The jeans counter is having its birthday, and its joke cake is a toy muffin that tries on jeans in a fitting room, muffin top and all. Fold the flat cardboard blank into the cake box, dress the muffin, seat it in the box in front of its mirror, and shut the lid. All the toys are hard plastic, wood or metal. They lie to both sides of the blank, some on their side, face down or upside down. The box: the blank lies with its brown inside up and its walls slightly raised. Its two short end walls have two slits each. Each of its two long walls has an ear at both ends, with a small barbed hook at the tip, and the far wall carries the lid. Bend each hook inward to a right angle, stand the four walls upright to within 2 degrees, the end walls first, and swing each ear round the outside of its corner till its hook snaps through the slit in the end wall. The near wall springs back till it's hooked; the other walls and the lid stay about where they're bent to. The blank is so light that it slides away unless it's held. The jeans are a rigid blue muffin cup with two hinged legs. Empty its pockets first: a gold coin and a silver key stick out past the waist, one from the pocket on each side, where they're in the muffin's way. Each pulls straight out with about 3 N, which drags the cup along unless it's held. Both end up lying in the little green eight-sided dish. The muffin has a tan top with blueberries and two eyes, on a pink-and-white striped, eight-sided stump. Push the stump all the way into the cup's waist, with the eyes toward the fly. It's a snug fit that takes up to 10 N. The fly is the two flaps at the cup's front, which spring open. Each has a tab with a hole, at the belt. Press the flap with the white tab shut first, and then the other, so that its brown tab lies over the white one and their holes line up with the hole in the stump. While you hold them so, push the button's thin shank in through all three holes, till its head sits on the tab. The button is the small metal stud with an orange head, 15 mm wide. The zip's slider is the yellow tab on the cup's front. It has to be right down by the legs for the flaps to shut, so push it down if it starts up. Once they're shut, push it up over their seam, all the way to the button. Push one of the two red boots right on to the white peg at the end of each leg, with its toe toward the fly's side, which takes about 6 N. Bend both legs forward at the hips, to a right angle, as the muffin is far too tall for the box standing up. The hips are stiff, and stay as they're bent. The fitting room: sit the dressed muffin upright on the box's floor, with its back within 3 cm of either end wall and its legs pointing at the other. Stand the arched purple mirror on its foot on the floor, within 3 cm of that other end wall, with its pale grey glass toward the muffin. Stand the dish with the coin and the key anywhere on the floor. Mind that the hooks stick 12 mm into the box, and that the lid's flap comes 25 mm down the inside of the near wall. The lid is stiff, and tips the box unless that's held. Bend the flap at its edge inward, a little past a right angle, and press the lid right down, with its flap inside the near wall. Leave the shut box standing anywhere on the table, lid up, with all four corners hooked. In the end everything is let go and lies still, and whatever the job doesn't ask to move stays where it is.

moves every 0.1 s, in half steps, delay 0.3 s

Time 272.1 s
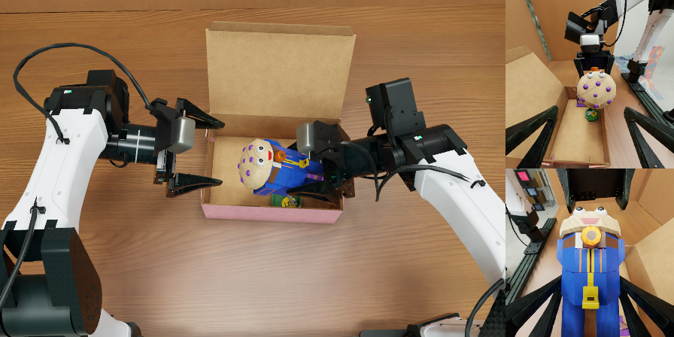C570 R517676308413550499501503600066 L492665312596528499497506400087

L529522481473496500500
L522520481473496500500
L516518485476496502500
L515518486480496503500
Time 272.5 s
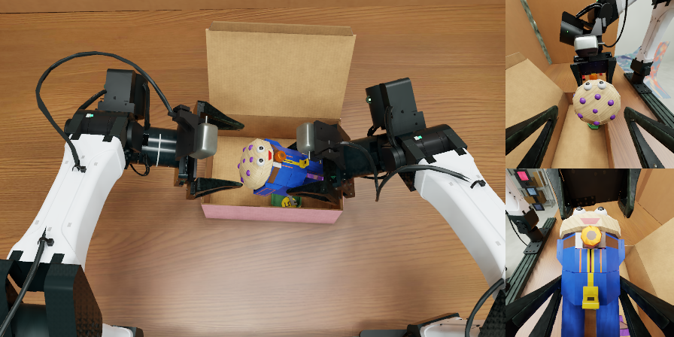C570 R517676308413550499501503600066 L499665310596527499497508400087

L516520489485496504500
L513524490485496504500
L513526490485496504500
L509524492486496505500
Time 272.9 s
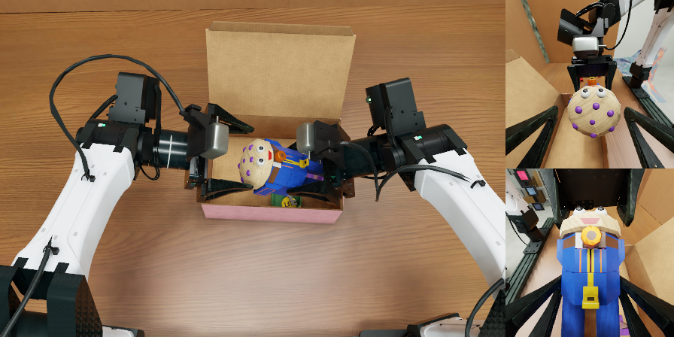C570 R517676308413550499501503600066 L503666310597526498497504400087

L503522490486496505500
L499520492489496504500
L498520493492496504500
L498518493492498504500
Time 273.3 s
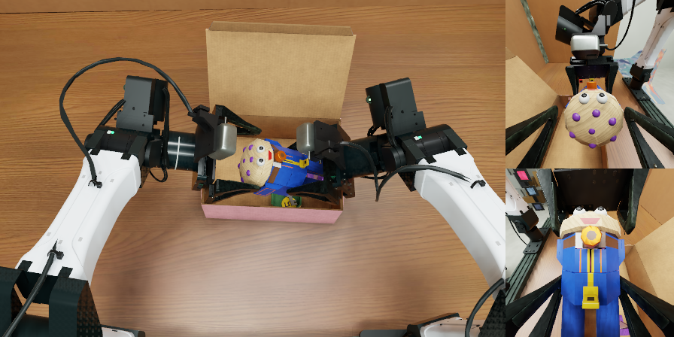C570 R517676308413550499501503600066 L505666309597526498498501400087

L497518490492498504500
L498514493495498504500
L499510494
L500504497
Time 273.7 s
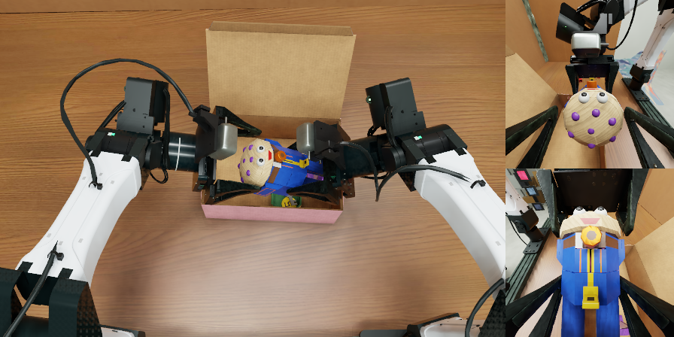C570 R517676308413550499501503600066 L505667309596526498498499400087

hold
hold
hold
L500500500500500500460
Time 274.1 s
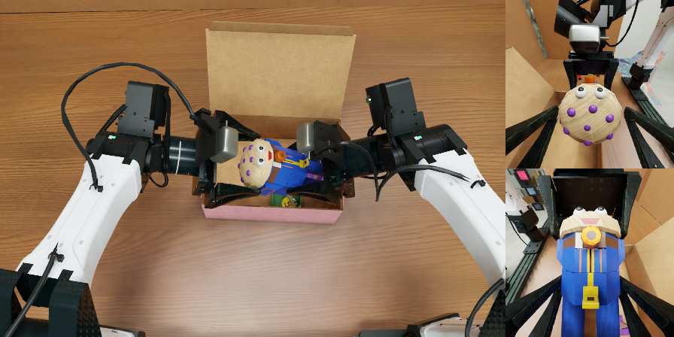C570 R517676308413550499501503600066 L505669308596528498499497400087

L500500500500500500460
L500500500500500500460
L500500500500500500460
L501500498498500499460
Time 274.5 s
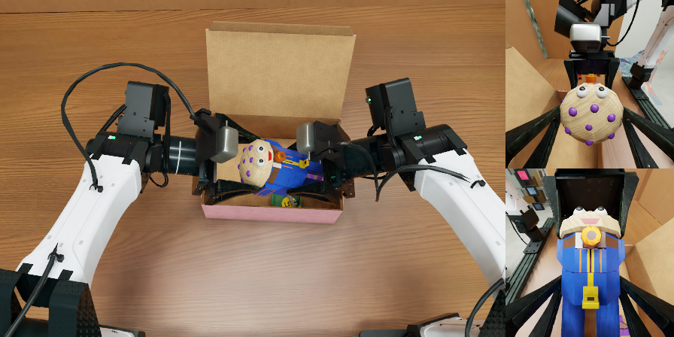C570 R517676308413550499501503600066 L505669309596528499500498400077

hold
hold
hold
hold
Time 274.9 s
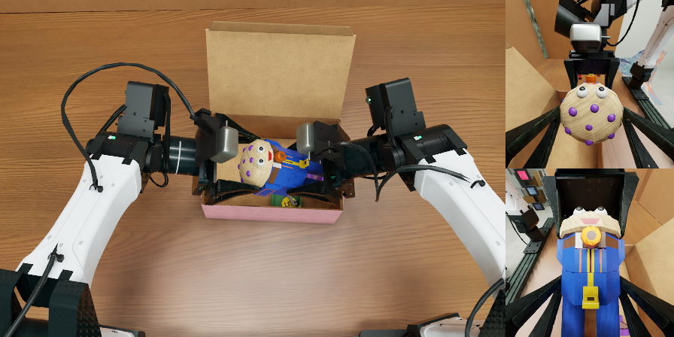C570 R517676308413550499501503600066 L505669309596528499500498400077

R500500500500502500518
R500500500500502500518
R500502500498502499516
R505508494496502495500 L502482501504504495490
